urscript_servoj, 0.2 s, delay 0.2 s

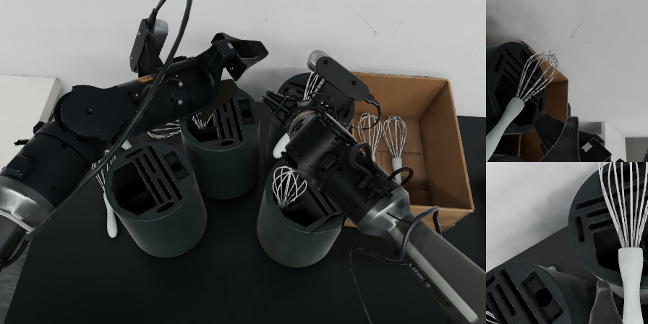R joints 44 117 -109 -34 56 84, 452 -3 287, 69 2 -73, -34 -87 -35, 44. L joints -11 89 -76 -63 29 -4, 432 92 404, 71 -62 -34, 4 -44 90, 75. Camera 86 44 800, 47 6 -88, 13 -99 0
servoj([0.7626, 2.0384, -1.9023, -0.5982, 0.9800, 1.4635]) # right
rq_move(143) # right
servoj([-0.1926, 1.5488, -1.3325, -1.0967, 0.5110, -0.0611]) # left
rq_move(64) # left

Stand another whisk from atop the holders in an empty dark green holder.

servoj([0.7697, 2.2164, -2.0810, -0.5861, 1.1133, 1.3893]) # right
servoj([-0.1900, 1.5511, -1.3333, -1.1032, 0.5120, -0.0564]) # left
rq_move(63) # left
